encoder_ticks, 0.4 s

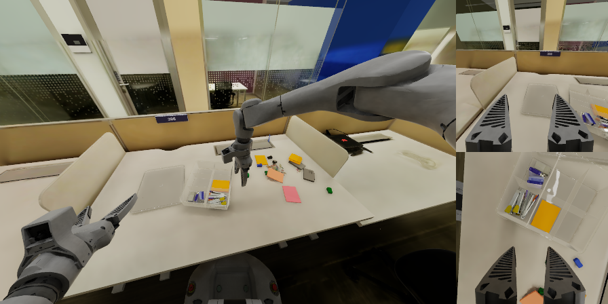R joints 53 -20 -118 -93 36 -43 57, 504 -38 100, 0 0 -100, 94 34 -1, 83. L joints 146 4 -26 -168 -34 5 18, 285 411 234, 86 32 -39, 35 -94 0, 119. Base. Camera 56 27 631, 78 0 -62, 0 -100 0
2653,1824,702,988,2461,1560,2694,83,3705,2092,1747,141,1657,2107,2255,119,0,0,2048

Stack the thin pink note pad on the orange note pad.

2706,1709,623,902,2360,1738,2717,85,3705,2092,1747,141,1657,2107,2255,119,0,0,2048
